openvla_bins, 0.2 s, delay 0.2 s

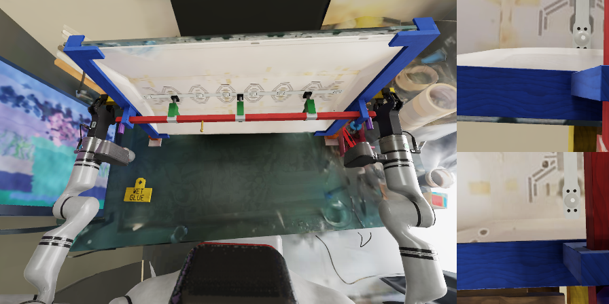R 445 -164 544, 10 -93 34, -5 -35 -94, 20. L -384 -163 597, 2 -93 35, 9 35 93, 20. Camera 750, -6 -35 -94

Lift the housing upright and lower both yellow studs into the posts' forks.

128 130 132 128 128 128 0 128 131 136 127 128 128 0
